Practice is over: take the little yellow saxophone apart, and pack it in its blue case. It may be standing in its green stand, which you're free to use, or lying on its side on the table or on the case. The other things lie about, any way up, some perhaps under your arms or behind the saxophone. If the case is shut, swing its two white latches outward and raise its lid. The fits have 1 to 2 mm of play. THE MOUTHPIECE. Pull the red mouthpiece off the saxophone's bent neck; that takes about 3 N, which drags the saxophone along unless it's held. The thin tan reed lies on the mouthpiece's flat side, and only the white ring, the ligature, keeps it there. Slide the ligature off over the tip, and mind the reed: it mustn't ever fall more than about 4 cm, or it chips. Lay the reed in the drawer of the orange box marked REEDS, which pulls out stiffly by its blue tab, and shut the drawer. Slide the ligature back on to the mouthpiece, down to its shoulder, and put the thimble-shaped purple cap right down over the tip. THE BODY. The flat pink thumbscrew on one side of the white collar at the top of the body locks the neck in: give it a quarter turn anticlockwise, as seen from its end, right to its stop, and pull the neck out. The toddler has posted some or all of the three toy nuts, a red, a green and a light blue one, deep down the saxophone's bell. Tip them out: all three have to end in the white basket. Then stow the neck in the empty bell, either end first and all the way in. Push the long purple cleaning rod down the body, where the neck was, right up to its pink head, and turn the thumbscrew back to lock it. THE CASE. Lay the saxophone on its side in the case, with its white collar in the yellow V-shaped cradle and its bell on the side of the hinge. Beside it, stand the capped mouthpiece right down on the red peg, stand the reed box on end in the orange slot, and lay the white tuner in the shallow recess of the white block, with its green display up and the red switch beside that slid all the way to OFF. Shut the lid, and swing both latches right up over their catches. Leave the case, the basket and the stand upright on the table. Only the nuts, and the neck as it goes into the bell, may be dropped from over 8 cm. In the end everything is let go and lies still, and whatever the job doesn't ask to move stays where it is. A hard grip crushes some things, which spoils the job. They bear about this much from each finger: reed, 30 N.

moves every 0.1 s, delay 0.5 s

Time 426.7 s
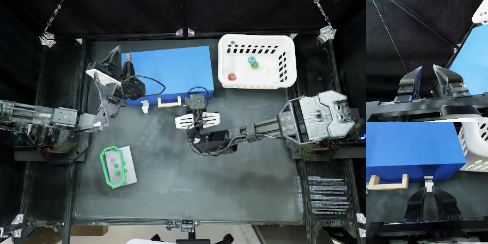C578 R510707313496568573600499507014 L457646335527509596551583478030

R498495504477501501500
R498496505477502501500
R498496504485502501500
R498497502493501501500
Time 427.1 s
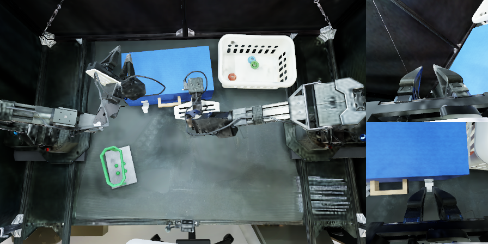C578 R509706314498585552600498507014 L457646335527509596551583478030

R497497503
R497497503
R497497503
R497497503
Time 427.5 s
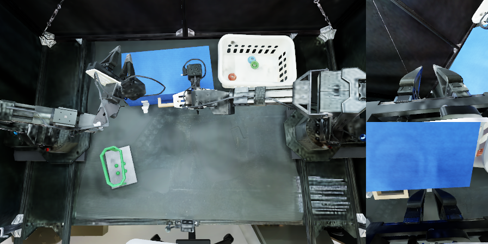C578 R510705315500596528600498507014 L457646335527509596551583478030

R497498504
R497497504
R498498503
R498498503
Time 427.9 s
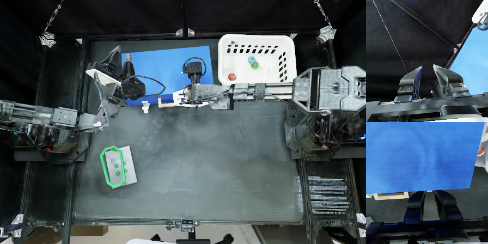C578 R510705315500597523600498506014 L457646335527509596551583478030

R498498503
R499499503
R500500502
R500499502
R501500502
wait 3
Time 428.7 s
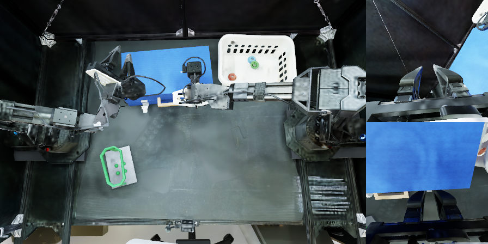C578 R509704315500597523600499506014 L457646335527509596551583478030

hold
R500500500500500500515 L500509493498497497500
R500500500500500500515 L502519486495495493500
R501500500500501500510 L504529478493493490500
R502501498 L506533474493492489500
R501502496 L505528477494493490500
R500494493 L505529476493492489500
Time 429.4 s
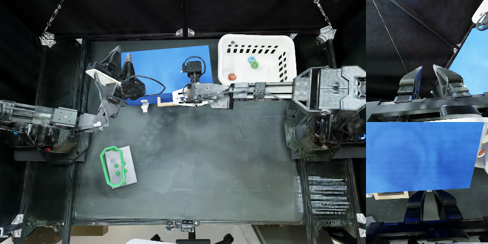C578 R509704315500597524600499506014 L457646335527509596551583478030

R501487492 L505531475492491488500
R500485493 L505528477493493490500
R499475489500498506500 L504528477493493490500
R500469485501498511500 L504531476492491488500
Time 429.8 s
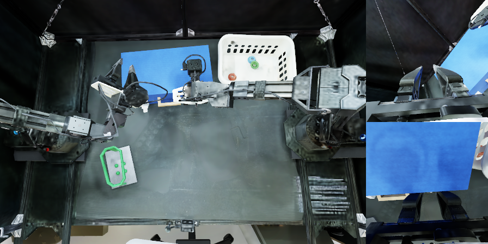C578 R509704317499597524600500505027 L457656329519513597564574478030

R502473485502498510500 L504526480494493490500
R506474481502498511500 L504525481494493491500
R510473478502497512500 L504525481494493490500
R511469476502497514500 L504526480493493490500
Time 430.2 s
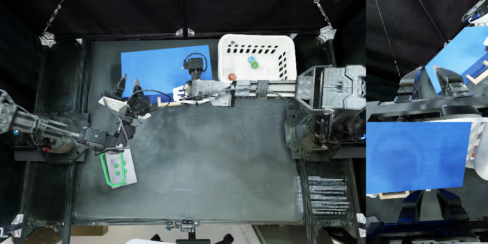C578 R510700317499597524600500504027 L458666322511519598576562479030

R511469474503497513500 L503525480493493490500
R512471474503498512500 L503525481493493490500
R513471473503497511500 L504525481493493490500
R510482481502497507500 L503517486495495493500
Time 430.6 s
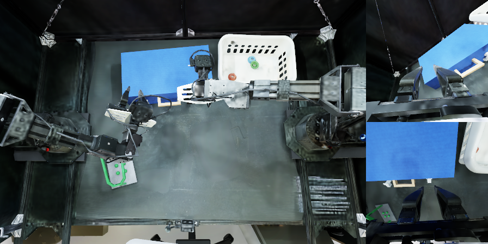C578 R510689313485595526599514505027 L459676316505525597585550483030

R510483481501497507500 L503516487495495493500
R511482480501498507500 L503518487495495492500
R511479477502498508500 L503519486494495491500
R509484479502497506500 L502516488495496493500
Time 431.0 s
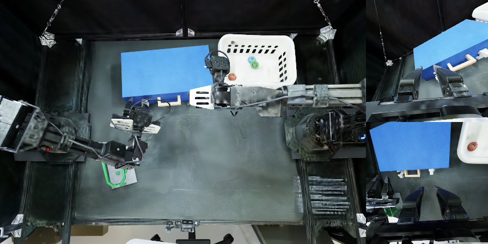C578 R513676306468590529595531506027 L459685310499532595592536489030

R506495487502498502500 L502516488494495492500
R503503493 L502517488494494492500
R501509496 L502516489494494492500
R501509496500498497500 L502513491495496493500
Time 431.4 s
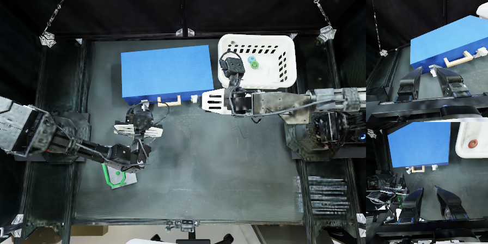C578 R517666300457585530590543508027 L460691306496537593596526494030

R501510496500498497500 L502508493497498496500
R501509496 L502507495497498496500
R500509496 L502508496497497496500
R500506498 L501509496497497495500
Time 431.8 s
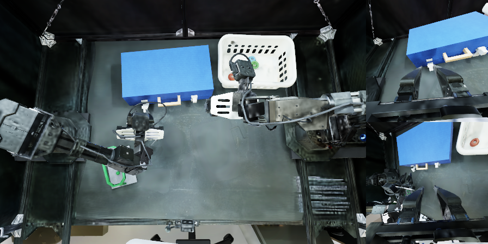C578 R518661297452582531587548509027 L461697303493544590599516500030

R500504499 L501509497497497495500
R500503499 L501509498496496495500
L500507499497497497500
L499504501
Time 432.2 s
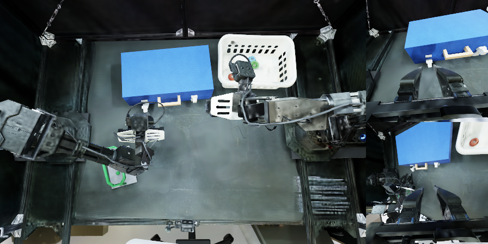C578 R519662296453583531588547509027 L461700301493548588600509503030

hold
hold
hold
hold
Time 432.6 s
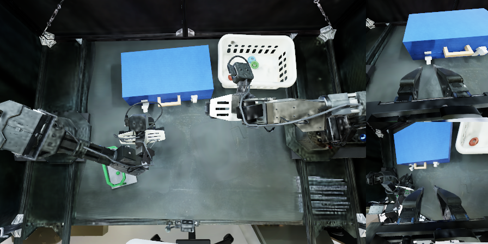C578 R519663296454583531589545510027 L462702300493551586600502507030

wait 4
L502503501499500499500
L503507503498501498500
L502509509
L501510512
L500508512
L500505508
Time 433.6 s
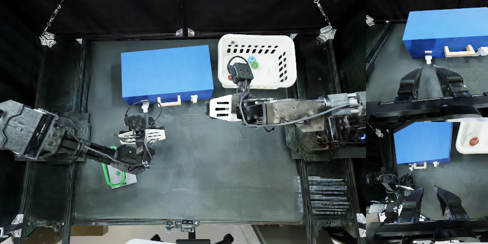C578 R519663296454583530588545510027 L462703300492552585600502508030

L500504506
L500504506
L500504507
L500504508
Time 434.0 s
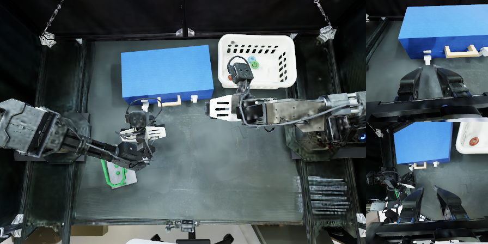C578 R519663296454583530588545510027 L462706303494554584600500508030

L499505508
L499504506
L500502503
hold
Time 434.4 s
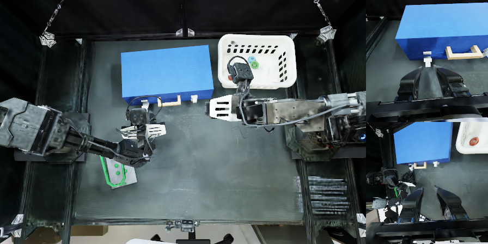C578 R519663296454583530588545510027 L462708305494554584600500507030

hold
hold
hold
hold
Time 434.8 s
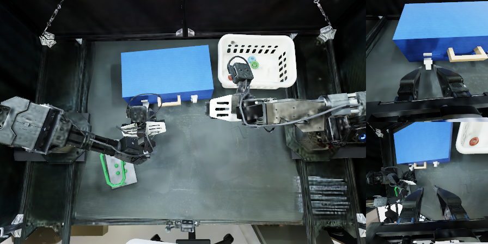C578 R519663296454583530588545510027 L462709307494554584600500507030

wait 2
L500500501500500500495
L499500500500500500495
L500500500500500500490
L500499500500500500490
L501499500500500500490
L501499500500500500491
L500499500500499500493
L499500500500499500495
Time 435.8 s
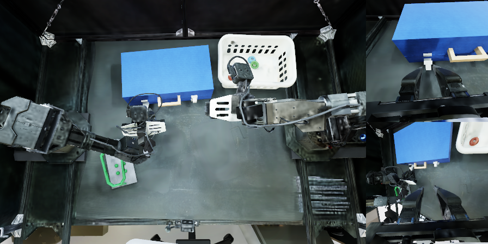C578 R519663296454583530588545510027 L462709308494554584600500507026

L499500500500499500495
L500500500500500500495
L500500500500500500505
hold
